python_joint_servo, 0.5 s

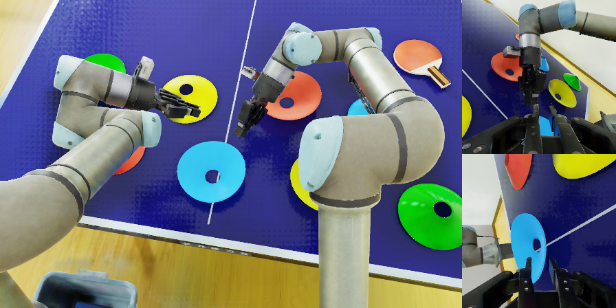R joints 94 -43 65 -67 -55 121, 563 27 84, -62 52 -59, 45 -38 -81, 31. L joints 83 -73 112 -145 -147 -143, 549 145 210, 4 -85 -53, -80 -34 49, 18. Camera -3 24 1023, 47 3 -88, 1 -100 -3
right.servo_j([1.646, -0.750, 1.133, -1.177, -0.968, 2.109])
right.gripper.move(0.031)
left.servo_j([1.445, -1.269, 1.950, -2.534, -2.559, -2.492])
left.gripper.move(0.018)

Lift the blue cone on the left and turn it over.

right.servo_j([1.661, -0.744, 1.190, -1.248, -0.961, 2.111])
right.gripper.move(0.030)
